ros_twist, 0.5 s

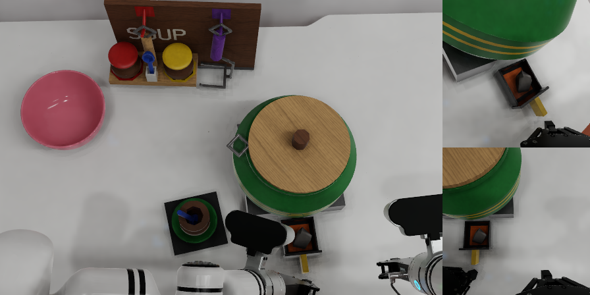R 205 -268 101, 21 2 -98, 8 -100 0, 0. L 184 -135 26, 9 -52 -85, -39 -80 45, 0. Camera 99 11 1040, 31 -1 -95, -4 -100 0

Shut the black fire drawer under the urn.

right_twist: {linear: {x: 0.000, y: 0.000, z: 0.000}, angular: {x: 0.00, y: 0.00, z: 0.00}}
right_gripper: {position: 0.000}
left_twist: {linear: {x: 0.011, y: 0.001, z: -0.001}, angular: {x: 0.00, y: 0.00, z: 0.01}}
left_gripper: {position: 0.000}
